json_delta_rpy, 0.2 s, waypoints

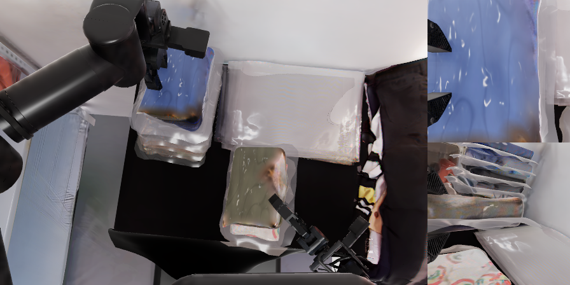R 241 -127 145, 70 64 -32, -3 -42 -91, 42. L 517 200 279, -1 0 -100, -99 11 1, 50. Camera 169 37 1044, 24 2 -97, 8 -100 0

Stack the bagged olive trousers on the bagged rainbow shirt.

{"right": {"position": {"x": -5.1, "y": -2.9, "z": -10.7}, "rotation": {"roll": 0.0, "pitch": -0.1, "yaw": -0.1}, "grip": 0.00}, "left": {"position": {"x": 0.0, "y": 0.0, "z": 0.2}, "grip": 0.48}}
